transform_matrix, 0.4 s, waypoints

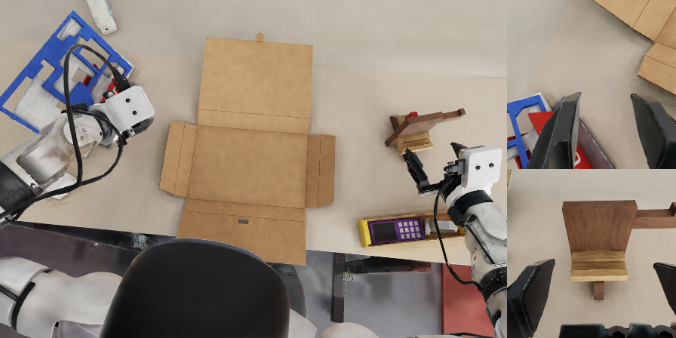R 350 -288 94, 83 35 -43, 38 -92 0, 79. L 330 229 96, 66 -24 -71, -69 -56 -46, 37. Camera 83 -21 684, 29 6 -96, 19 -98 0
right matrix: 0.399 0.382 0.834 0.350 0.161 -0.924 0.346 -0.288 0.903 -0.004 -0.430 0.094; gripper: 0.079
left matrix: 0.285 -0.694 0.661 0.330 -0.795 -0.556 -0.241 0.229 0.535 -0.457 -0.711 0.096; gripper: 0.037

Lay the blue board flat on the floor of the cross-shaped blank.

right matrix: 0.399 0.381 0.834 0.351 0.161 -0.924 0.346 -0.288 0.903 -0.003 -0.430 0.094; gripper: 0.081
left matrix: 0.364 -0.561 0.744 0.329 -0.805 -0.591 -0.052 0.276 0.468 -0.580 -0.666 0.112; gripper: 0.043
